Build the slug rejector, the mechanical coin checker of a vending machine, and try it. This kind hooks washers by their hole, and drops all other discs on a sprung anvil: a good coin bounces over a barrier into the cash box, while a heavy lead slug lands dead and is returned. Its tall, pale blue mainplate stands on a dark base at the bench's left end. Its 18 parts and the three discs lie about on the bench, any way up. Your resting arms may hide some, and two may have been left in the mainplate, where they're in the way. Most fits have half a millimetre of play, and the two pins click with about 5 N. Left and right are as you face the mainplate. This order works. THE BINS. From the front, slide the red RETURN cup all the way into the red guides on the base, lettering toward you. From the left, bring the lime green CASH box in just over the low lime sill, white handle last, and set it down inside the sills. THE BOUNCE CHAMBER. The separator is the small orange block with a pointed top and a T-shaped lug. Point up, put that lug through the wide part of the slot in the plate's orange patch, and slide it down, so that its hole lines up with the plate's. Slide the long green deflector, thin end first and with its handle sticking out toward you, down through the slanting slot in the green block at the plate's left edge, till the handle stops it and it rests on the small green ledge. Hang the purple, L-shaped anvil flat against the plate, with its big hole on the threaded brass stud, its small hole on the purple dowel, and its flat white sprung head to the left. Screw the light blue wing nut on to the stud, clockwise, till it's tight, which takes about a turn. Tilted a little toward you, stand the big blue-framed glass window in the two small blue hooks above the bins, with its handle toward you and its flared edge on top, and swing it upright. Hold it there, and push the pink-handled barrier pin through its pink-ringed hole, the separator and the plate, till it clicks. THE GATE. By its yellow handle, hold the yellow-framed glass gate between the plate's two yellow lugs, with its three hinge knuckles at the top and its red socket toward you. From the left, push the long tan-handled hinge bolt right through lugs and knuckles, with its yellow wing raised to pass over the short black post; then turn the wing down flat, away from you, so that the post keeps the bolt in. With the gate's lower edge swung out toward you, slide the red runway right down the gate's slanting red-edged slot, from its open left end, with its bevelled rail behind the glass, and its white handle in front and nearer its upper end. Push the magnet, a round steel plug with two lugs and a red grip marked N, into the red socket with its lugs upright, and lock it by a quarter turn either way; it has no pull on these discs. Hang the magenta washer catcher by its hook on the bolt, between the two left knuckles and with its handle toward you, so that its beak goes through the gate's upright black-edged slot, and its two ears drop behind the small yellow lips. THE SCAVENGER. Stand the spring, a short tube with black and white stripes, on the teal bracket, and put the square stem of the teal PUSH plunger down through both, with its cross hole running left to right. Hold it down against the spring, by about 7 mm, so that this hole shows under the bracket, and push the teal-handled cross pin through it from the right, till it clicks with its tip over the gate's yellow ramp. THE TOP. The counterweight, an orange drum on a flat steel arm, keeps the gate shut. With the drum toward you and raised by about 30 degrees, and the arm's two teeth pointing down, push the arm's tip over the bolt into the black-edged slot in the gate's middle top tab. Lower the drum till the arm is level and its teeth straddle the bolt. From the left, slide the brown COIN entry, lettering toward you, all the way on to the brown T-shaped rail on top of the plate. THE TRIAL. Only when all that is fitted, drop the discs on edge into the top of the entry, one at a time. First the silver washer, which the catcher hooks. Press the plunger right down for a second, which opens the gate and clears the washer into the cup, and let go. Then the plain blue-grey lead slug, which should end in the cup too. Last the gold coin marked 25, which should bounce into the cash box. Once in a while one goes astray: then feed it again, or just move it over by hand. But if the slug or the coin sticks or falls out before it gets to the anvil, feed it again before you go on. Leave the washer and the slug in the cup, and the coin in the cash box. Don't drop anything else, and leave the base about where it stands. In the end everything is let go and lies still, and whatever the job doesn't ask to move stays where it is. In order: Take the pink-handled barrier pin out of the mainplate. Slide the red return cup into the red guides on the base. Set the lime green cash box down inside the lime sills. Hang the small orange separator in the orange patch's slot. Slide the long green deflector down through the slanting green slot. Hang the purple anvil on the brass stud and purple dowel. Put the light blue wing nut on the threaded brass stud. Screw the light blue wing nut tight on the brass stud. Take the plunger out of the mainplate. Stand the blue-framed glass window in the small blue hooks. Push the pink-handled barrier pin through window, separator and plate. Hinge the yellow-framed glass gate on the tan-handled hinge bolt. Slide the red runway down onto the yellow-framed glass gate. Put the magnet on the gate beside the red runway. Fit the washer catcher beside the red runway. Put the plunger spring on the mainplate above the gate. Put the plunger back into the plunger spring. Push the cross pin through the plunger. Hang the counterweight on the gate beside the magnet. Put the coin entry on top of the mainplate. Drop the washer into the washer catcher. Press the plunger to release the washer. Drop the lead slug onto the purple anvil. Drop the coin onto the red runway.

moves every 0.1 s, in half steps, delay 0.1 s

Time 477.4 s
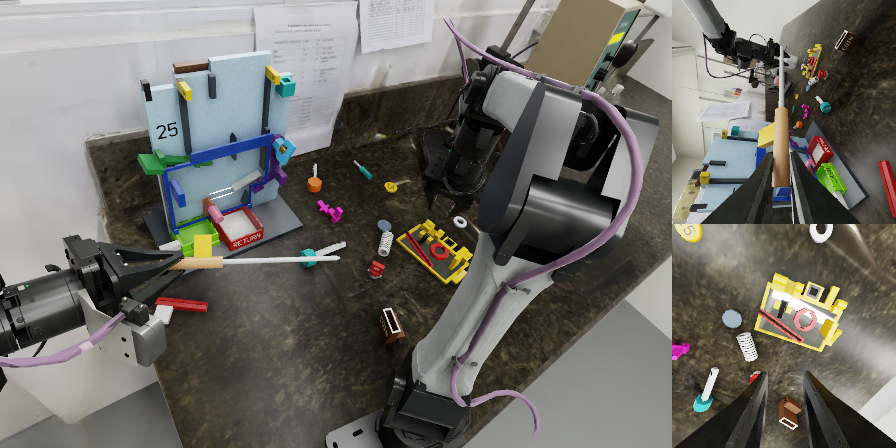C548 R575619369510599505586494450029 L475597311575517563505595468013

R549546485494532508500
R549548481494530508500
R539546478494526508500
R533546476494522508500
